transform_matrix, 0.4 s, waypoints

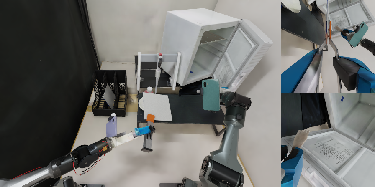R 421 -510 350, 76 -32 -57, 63 9 77, 13. L 210 -76 304, 53 -83 -16, -19 -29 94, 37. Camera -98 -31 885, 69 -2 -72, -1 -100 2
right matrix: 0.191 0.626 0.756 0.421 0.944 0.092 -0.315 -0.510 -0.267 0.774 -0.573 0.350; gripper: 0.013
left matrix: 0.827 -0.189 0.529 0.210 0.466 -0.295 -0.834 -0.076 0.313 0.937 -0.156 0.304; gripper: 0.037

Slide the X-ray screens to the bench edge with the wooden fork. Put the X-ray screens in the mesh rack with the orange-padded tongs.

right matrix: 0.307 0.425 0.851 0.425 0.942 -0.266 -0.207 -0.415 0.138 0.865 -0.482 0.331; gripper: 0.000
left matrix: 0.681 -0.256 0.686 0.239 0.481 -0.551 -0.682 0.032 0.552 0.794 -0.252 0.291; gripper: 0.000
